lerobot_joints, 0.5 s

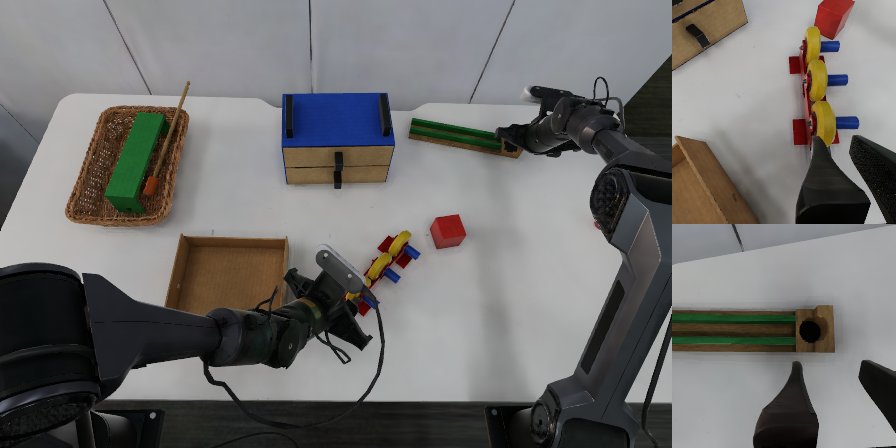R joints -13 134 -103 -3 33 1, 552 -435 65, 45 -10 -89, -21 -98 1, 56. L joints -66 107 -39 -47 -20 29, 209 -32 85, 48 -47 -74, -69 -73 2, 29. Camera 0 10 733, 47 -4 -88, -2 -100 3
{"right_j1.pos": -12.8, "right_j2.pos": 134.1, "right_j3.pos": -103.2, "right_j4.pos": -2.8, "right_j5.pos": 33.5, "right_j6.pos": 1.2, "right_grip.pos": 57, "left_j1.pos": -65.9, "left_j2.pos": 106.9, "left_j3.pos": -39.3, "left_j4.pos": -47.2, "left_j5.pos": -19.9, "left_j6.pos": 29.0, "left_grip.pos": 29}

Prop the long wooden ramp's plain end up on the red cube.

{"right_j1.pos": -13.2, "right_j2.pos": 135.5, "right_j3.pos": -106.7, "right_j4.pos": -2.7, "right_j5.pos": 35.3, "right_j6.pos": 2.4, "right_grip.pos": 56, "left_j1.pos": -65.9, "left_j2.pos": 106.9, "left_j3.pos": -39.3, "left_j4.pos": -47.2, "left_j5.pos": -19.9, "left_j6.pos": 29.0, "left_grip.pos": 29}
